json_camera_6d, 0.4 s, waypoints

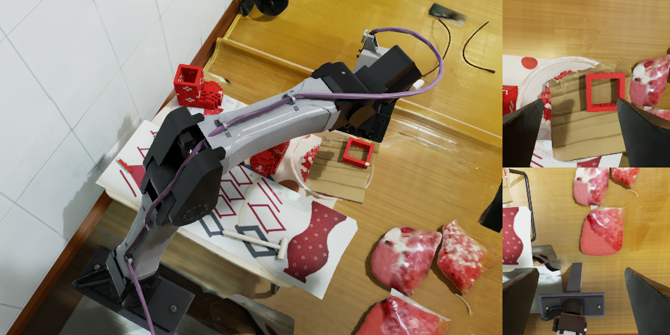R 355 82 510, 22 -1 97, 89 42 -20, 87. L 198 -89 769, 27 -17 95, 92 32 -21, 73. Camera 800, 1 -45 -89
{"right": {"position": [0.355, 0.082, 0.510], "rotation": [0.403, -0.909, -0.104, 0.887, 0.416, -0.199], "gripper": 0.087}, "left": {"position": [0.198, -0.089, 0.769], "rotation": [0.272, -0.931, -0.242, 0.923, 0.323, -0.208], "gripper": 0.073}}

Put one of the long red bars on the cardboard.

{"right": {"position": [0.355, 0.082, 0.510], "rotation": [0.403, -0.909, -0.105, 0.887, 0.416, -0.199], "gripper": 0.087}, "left": {"position": [0.116, -0.124, 0.754], "rotation": [0.419, -0.867, -0.269, 0.856, 0.476, -0.200], "gripper": 0.073}}
